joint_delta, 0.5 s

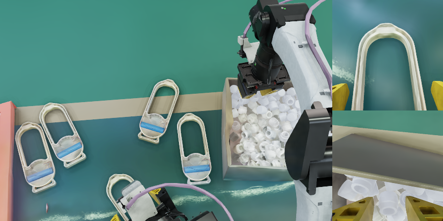R joints 1 135 126 -85 0 -7, 443 -225 85, -6 0 -100, 13 -99 0, 32. L joints -64 100 43 -40 -49 -100, 212 80 22, 65 40 -64, 53 -85 1, 85. Camera 57 24 806, 44 -4 -90, -9 -100 0

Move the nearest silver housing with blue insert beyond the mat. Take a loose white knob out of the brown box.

R501503499496501503500 L508509497511498502501
